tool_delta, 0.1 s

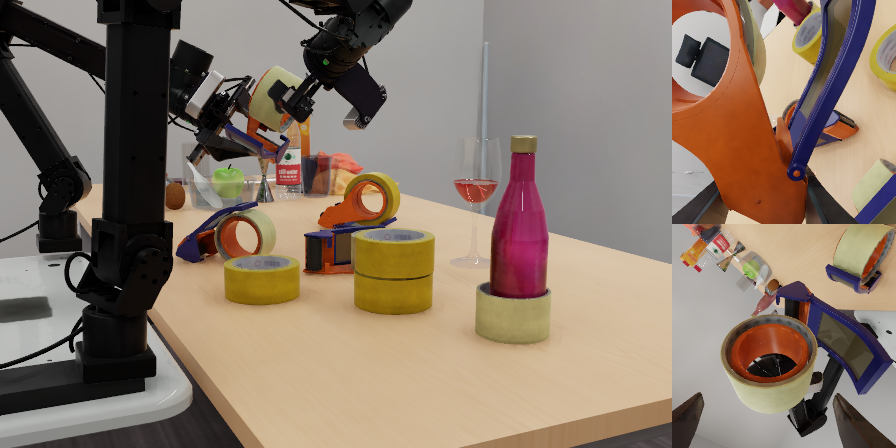R -53 5 1095, -43 38 82, -52 65 -56, 87. L -121 88 1211, 82 36 -44, -53 77 -35, 44. Camera 288, 0 18 98, 100 0 0

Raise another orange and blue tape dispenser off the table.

R500500516501498499501 L500500500500500500456
